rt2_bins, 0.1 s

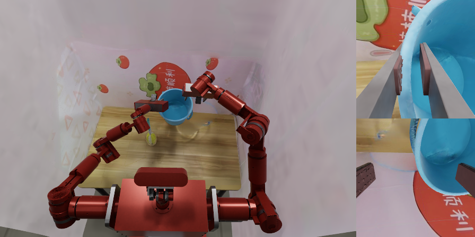R 563 -141 391, 38 9 -92, -1 100 10, 94. L 607 48 318, 75 -31 -58, -22 -95 22, 13. Camera -159 -37 1264, 56 -1 -83, 1 -100 2

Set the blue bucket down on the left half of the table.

0 128 128 128 128 128 128 1 134 154 143 126 132 139 255
